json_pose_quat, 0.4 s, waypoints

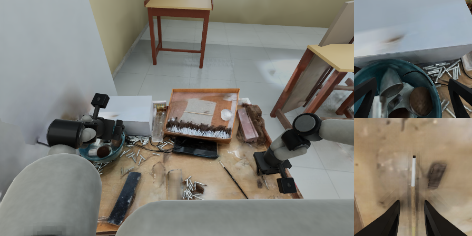R 354 -262 13, -1 -1 -100, -8 100 -1, 29. L 485 294 120, 68 -15 -72, -21 -98 0, 88. Base. Camera 63 62 612, 69 -2 -73, -1 -100 1
{"right": {"position": [0.354, -0.262, 0.013], "rotation": [0.006, 0.041, -0.999, 0.004], "gripper": 0.029}, "left": {"position": [0.485, 0.294, 0.120], "rotation": [0.042, 0.922, -0.096, 0.374], "gripper": 0.088}, "base": [0.000, 0.000, 0.000]}

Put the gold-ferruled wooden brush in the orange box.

{"right": {"position": [0.357, -0.260, 0.012], "rotation": [0.003, 0.045, -0.999, 0.003], "gripper": 0.000}, "left": {"rotation": [0.042, 0.922, -0.096, 0.373], "gripper": 0.090}}
